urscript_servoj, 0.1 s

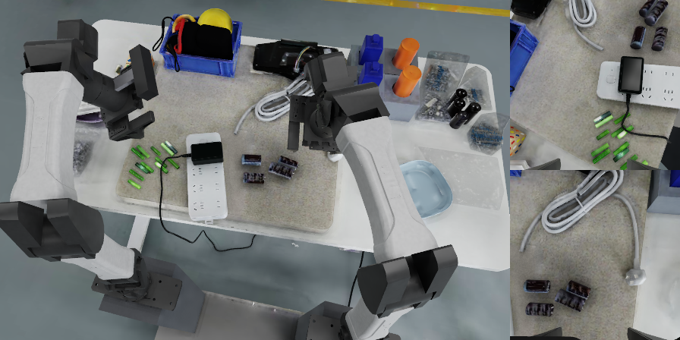R joints 27 101 108 -73 2 16, 324 -76 182, 38 15 -91, 21 -98 -7, 74. L joints 17 90 99 -86 28 78, 299 299 199, 34 -39 -86, -88 -46 -13, 74. Camera -59 -45 873, 41 10 -91, 23 -97 0
servoj([0.4719, 1.7653, 1.8787, -1.2667, 0.0408, 0.2769]) # right
rq_move(0) # right
servoj([0.3032, 1.5702, 1.7320, -1.5005, 0.4966, 1.3677]) # left
rq_move(0) # left

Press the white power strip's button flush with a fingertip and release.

servoj([0.3200, 1.5279, 1.7058, -1.4895, 0.4509, 1.3509]) # left
rq_move(1) # left
